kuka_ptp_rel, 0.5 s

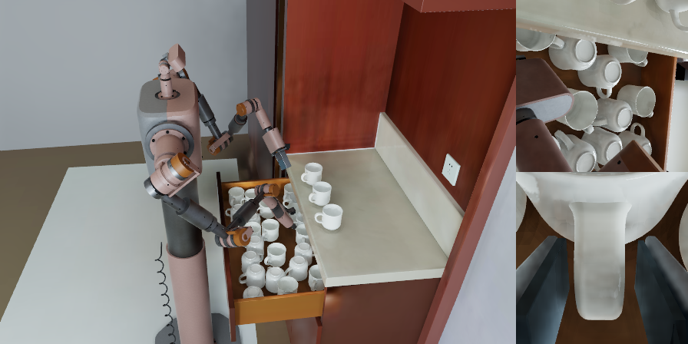R joints 129 -98 -146 -62 4 65 45, 495 2 56, 56 13 -82, 20 -98 -1, 25. L joints -114 -98 140 -120 -16 98 -73, 453 19 375, 35 -58 -74, 6 -78 63, 78. Camera 111 -1554 1440, 12 82 -56, 99 -14 0

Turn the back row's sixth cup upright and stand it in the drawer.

R: PTP_REL {A1 -2.36, A2 4.36, A3 1.05, A4 -13.66, A5 0.55, A6 7.78, A7 -2.09}
R: GRIP(65.1)
